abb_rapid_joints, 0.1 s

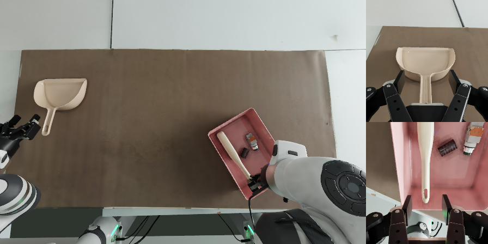R joints -12 -30 30 -135 11 99 -19, 335 -266 203, -16 -10 -98, 52 -86 0, 45. L joints -62 -41 70 -153 -38 202 69, 550 593 172, 84 -1 -54, 1 -100 3, 75. Camera 456 -1 756, 12 0 -99, -1 -100 0
T_ROB_R: MoveAbsJ [-11.7,-30.1,29.7,-135.4,10.9,98.6,-19.0], vmax, fine, tool0;
T_ROB_R: g_MoveTo 44.7;
T_ROB_L: MoveAbsJ [-62.4,-40.6,69.9,-152.7,-37.5,202.0,68.9], vmax, fine, tool0;
T_ROB_L: g_MoveTo 75.0;

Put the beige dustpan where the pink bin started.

T_ROB_R: MoveAbsJ [-11.6,-30.3,29.7,-135.7,11.5,99.1,-19.1], vmax, fine, tool0;
T_ROB_R: g_MoveTo 44.1;
T_ROB_L: MoveAbsJ [-62.7,-39.5,70.1,-152.4,-37.7,202.0,68.5], vmax, fine, tool0;
T_ROB_L: g_MoveTo 74.6;
